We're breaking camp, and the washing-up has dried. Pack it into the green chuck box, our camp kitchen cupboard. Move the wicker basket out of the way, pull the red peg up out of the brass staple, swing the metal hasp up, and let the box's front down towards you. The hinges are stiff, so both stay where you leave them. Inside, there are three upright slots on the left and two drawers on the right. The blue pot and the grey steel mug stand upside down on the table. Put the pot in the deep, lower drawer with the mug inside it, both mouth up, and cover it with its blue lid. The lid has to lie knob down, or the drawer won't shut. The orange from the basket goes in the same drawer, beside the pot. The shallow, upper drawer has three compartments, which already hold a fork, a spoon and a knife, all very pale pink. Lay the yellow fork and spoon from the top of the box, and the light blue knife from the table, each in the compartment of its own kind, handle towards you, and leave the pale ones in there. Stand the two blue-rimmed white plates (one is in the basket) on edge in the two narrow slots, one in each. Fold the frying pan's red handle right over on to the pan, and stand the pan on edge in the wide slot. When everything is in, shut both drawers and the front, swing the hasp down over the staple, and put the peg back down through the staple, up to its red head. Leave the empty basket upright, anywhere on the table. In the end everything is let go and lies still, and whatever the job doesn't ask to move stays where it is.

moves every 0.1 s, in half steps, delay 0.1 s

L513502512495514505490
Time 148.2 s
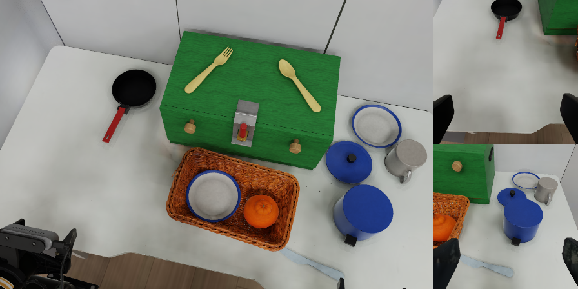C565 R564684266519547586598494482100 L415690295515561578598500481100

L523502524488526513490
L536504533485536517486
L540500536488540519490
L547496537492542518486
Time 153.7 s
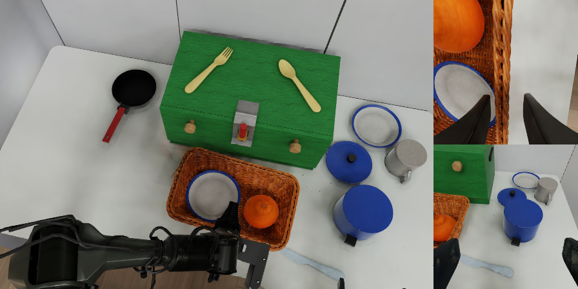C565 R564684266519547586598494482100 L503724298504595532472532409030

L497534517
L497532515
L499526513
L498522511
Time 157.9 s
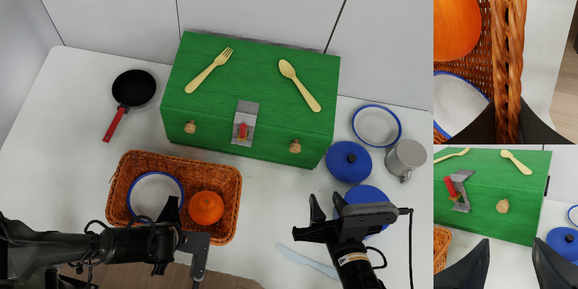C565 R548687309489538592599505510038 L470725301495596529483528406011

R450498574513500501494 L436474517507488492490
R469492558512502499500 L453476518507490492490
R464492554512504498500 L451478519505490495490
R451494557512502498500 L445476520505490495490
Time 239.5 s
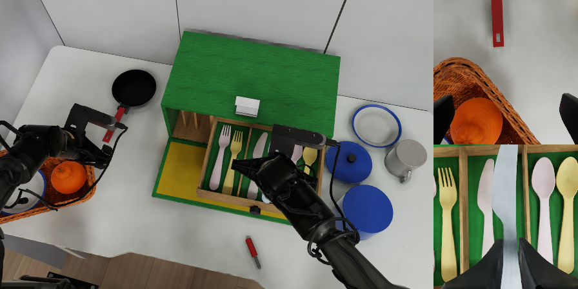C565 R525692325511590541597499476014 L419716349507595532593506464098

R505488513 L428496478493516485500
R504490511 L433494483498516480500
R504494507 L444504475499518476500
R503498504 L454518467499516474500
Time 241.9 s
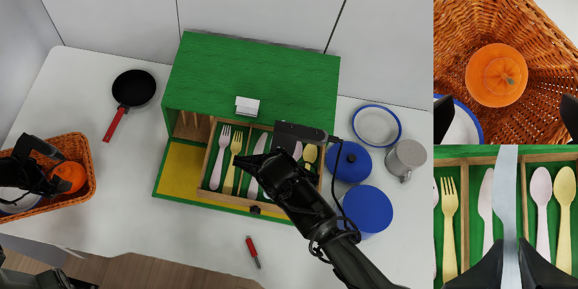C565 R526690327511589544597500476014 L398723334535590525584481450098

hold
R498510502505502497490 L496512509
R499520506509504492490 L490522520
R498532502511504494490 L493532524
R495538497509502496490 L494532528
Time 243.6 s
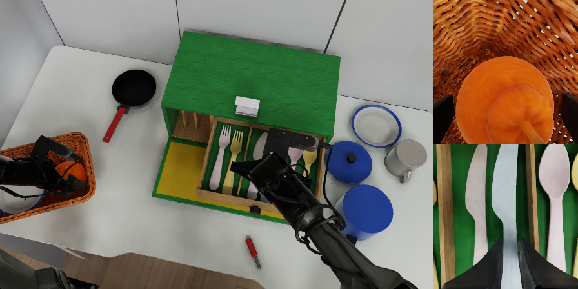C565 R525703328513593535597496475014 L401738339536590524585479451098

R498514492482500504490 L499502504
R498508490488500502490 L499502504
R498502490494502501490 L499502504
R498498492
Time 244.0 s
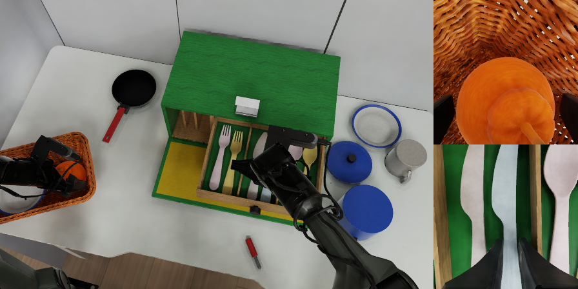C565 R526706328512595529597495476014 L401738340536590525585480451098

R498498492
R498498492 L500500500500502500471
R497498495 L500500500500502500471
R497500496 L500500500500500500483
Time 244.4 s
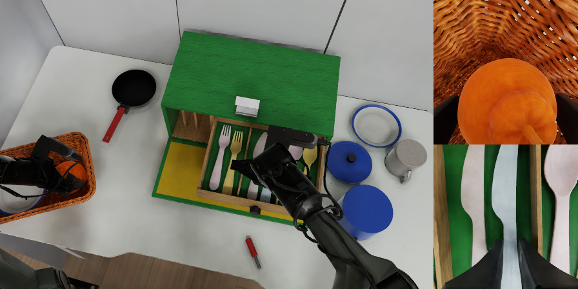C565 R525705327512595528597495475014 L401739340535590525585481450082

L500500500500500500492
L500500500500500500494
L500500500500500500494
L500500500500500500494
L500500500500500500504
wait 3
R500500500500500500514
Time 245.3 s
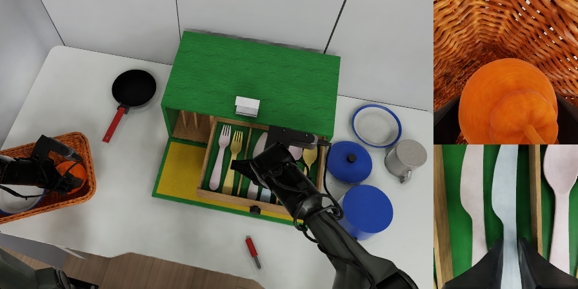C565 R525705327512595527597495475014 L401739340535590525585481450076

R500500500500500500508
R500500500500500500505
hold
hold
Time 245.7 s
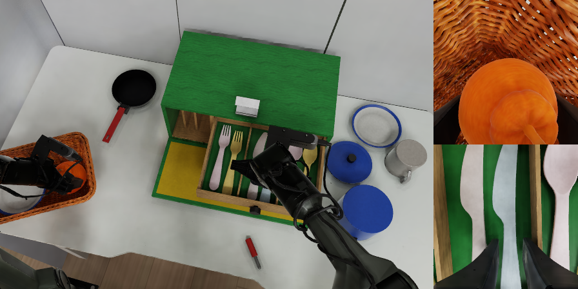C565 R525705327512595527597495475022 L401739340535590525585481450076

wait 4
R500476498500498502500
R499452496502498502500
R496440493508494507500
R494438491513490512500
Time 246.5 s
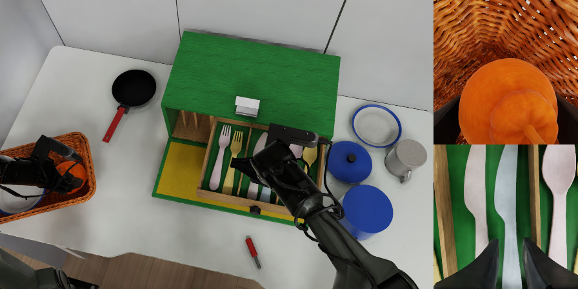C565 R525702327511596527597496474022 L401739340535590525585481450076

R483454487518482519500
R472470485522476526500
R465484479525472530500
R462488475527472533500
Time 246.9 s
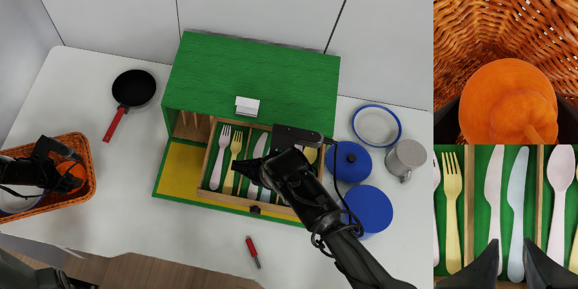C565 R522695324498593536598508483022 L401739340535590525585481450076

R459486470532472534500
R458482466534474536500
R457480462536476535489
R457478460536476533489
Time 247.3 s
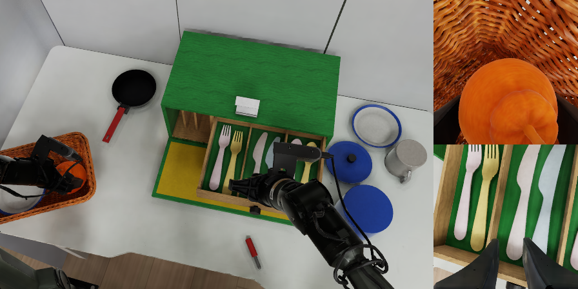C565 R516693317473583548595530502017 L401739340535590525585481450076

R454482458539478531495
R453484459543478530500
R452498457544482525500
R454508457545488521500
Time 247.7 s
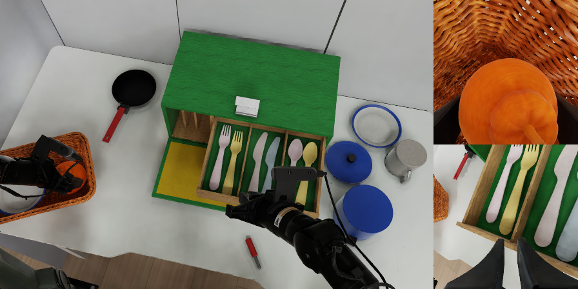C565 R510693310456569557589543517012 L401739340535590525585481450076

R474528456543498509500
R491534459538504504500
R506528472528508498500
R514514489519510494500
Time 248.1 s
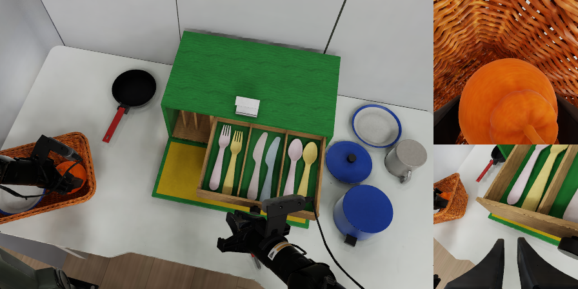C565 R504699301448554566584545530012 L401739340535590525585481450076

R532522489518514486500
R547538480518518480500
R552544477516518478500
R563538487517522474500
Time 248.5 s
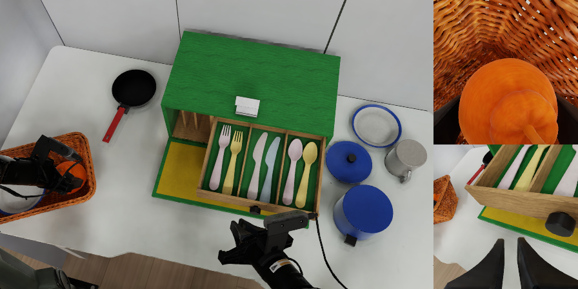C565 R507704298456551574589538527012 L401739340535590525585481450076

R562528495517522472500
R559524498517522472500
R556514503514522470500
R551504508514520470500
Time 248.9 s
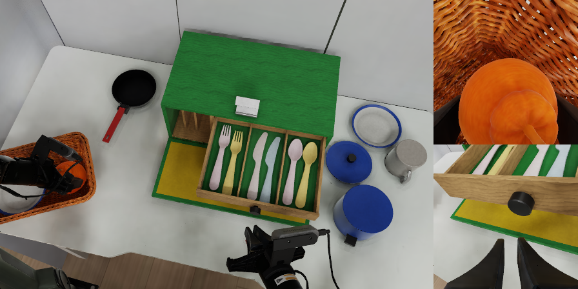C565 R515708297471550582595525518012 L401739340535590525585481450076

R545500509515518472500
R535498509512514477500
R530488514513520475500
R531478520516526468500
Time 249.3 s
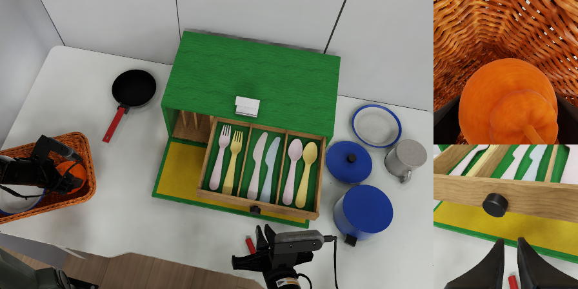C565 R520709298485548586599512510012 L401739340535590525585481450076

R524478517515520474500
R519484510511512483500
R511492504506504491500
R505494503503500493500
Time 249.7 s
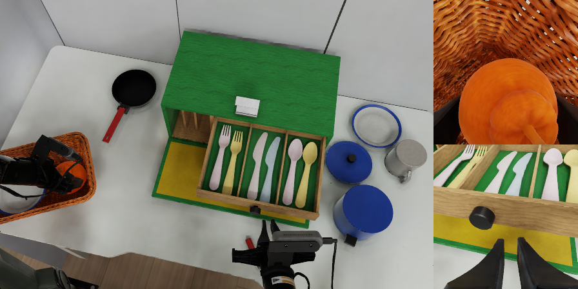C565 R523707300498544590600502501012 L401739340535590525585481450076

R502494502503500495500
R504494501503500495500
R504496501
R502498502
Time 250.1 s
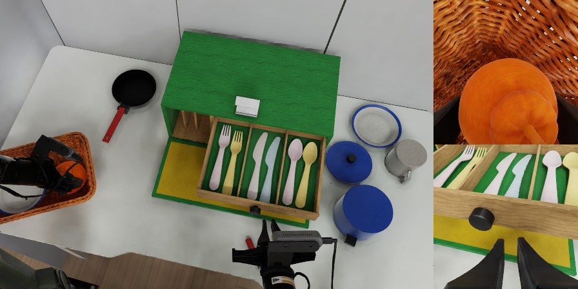C565 R523707300499544590600500501012 L401739340535590525585481450076

hold
hold
hold
R501502512
R503504526
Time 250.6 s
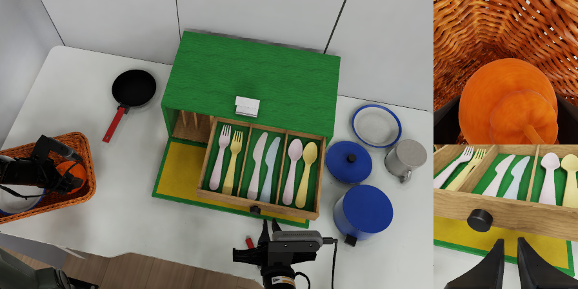C565 R524707301500543590600499501012 L401739340535590525585481450076

R506500538502498500500
R502498540
R502496549503498504500
R502496557505498503500
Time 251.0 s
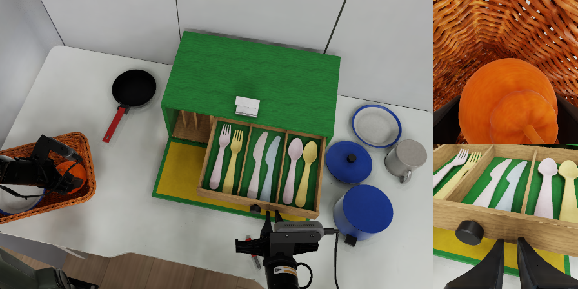C565 R526707306501542591600497500012 L401739340535590525585481450076

R504496567507498503500
R505496574507496505500
R506496578507496505500
R509496580509496504500
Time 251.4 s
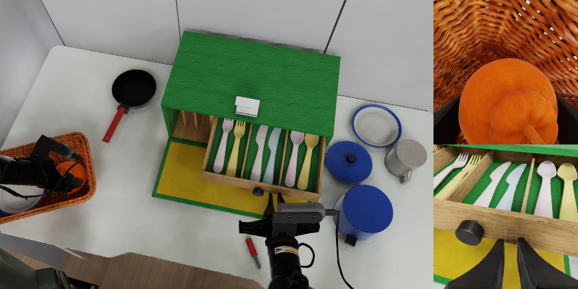C565 R528707317501539592600497500012 L401739340535590525585481450076

R509496580509498502500
R509496580509498504500
R509494580507498505500
R511494580509498504500
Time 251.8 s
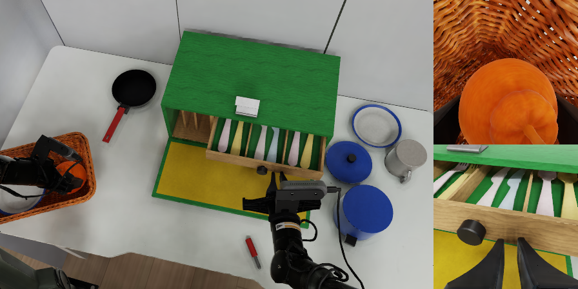C565 R530707329501535594600497500012 L401739340535590525585481450076

R511494580509498502500
R513494579509498502500
R509494553507498503500
R508492547505498503500
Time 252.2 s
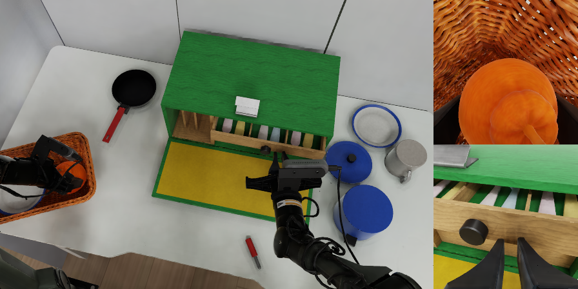C565 R532708342501531595600498500012 L401739340535590525585481450076

R507494545
R509492545505500503500
R509496541
R507498535
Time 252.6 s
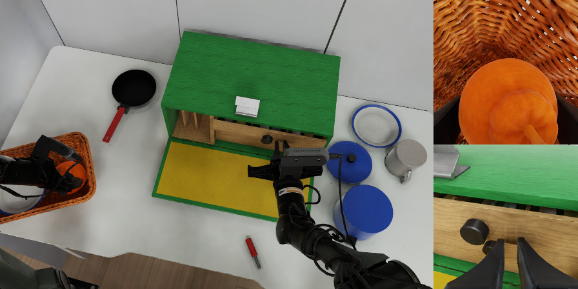C565 R533708348500529596600498501012 L401739340535590525585481450076

R507498531
R505500525
R506498521502500502500
R506494521
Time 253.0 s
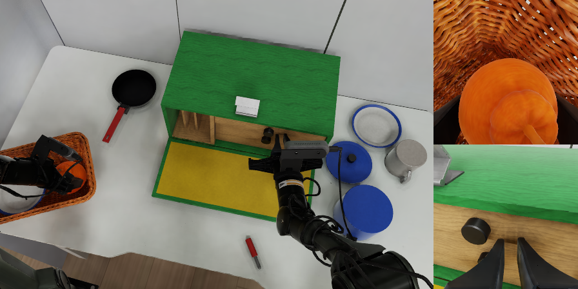C565 R534708353500528596600498501012 L401739340535590525585481450076

R506492521
R508490521503500504500
R507490515
R506490511
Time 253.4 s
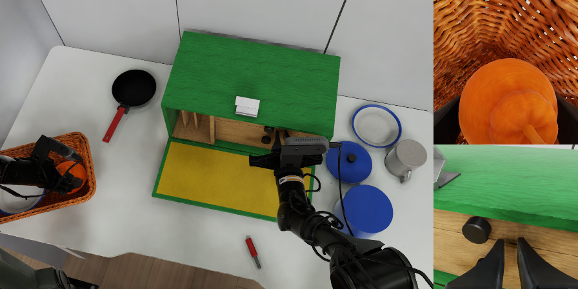C565 R534708355500528596600497501012 L401739340535590525585481450076

R506490507
R506490507
R506490507
R506490507
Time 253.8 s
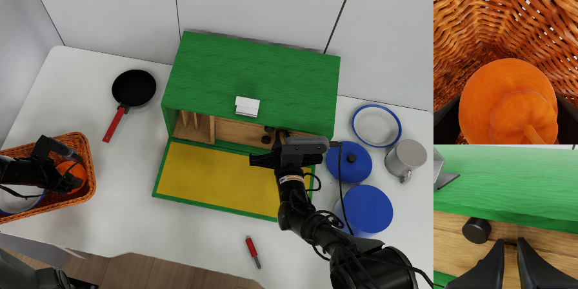C565 R534708355499528596600498501012 L401739340535590525585481450076

R505490505
R505490505
R505490505
R505496474498504498500
R505502446493506495500
R503514438482512494519
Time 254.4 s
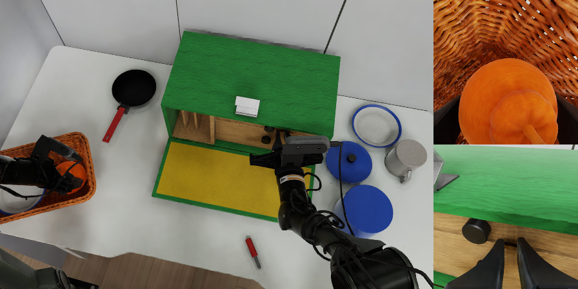C565 R535708354500528596600498501012 L401739340535590525585481450076

R498526441476514493519
R482532465472516496521
R471536479470516502513
R452540496471518508507
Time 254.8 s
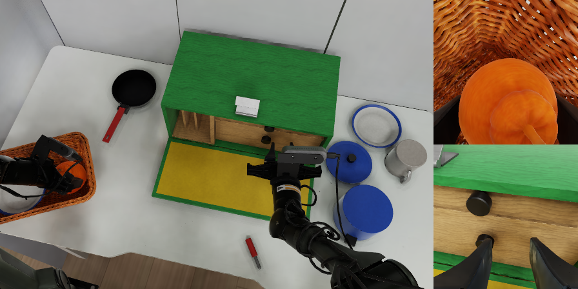C565 R534710347509538592600495493039 L401739340535590525585481450076

R446544503474518512500
R455540501480514510500
R474528495487508507500
R489516494492502502500
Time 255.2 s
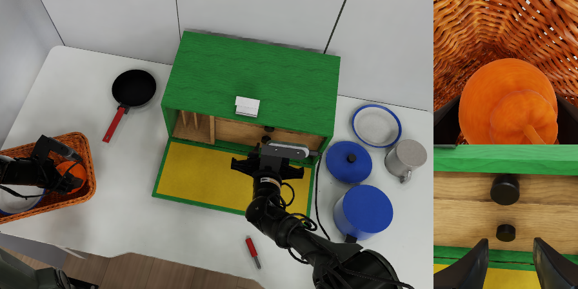C565 R527715349515548586599499484042 L401739340535590525585481450076

R495518507
R498520519
R499522523
R499516516
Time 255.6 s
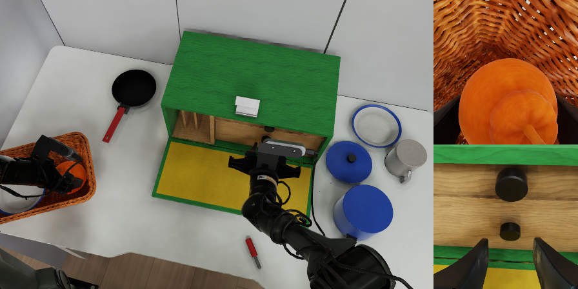C565 R526717351516550585599498483042 L401739340535590525585481450076

R499514515
R499514513
R499514513
R499514513
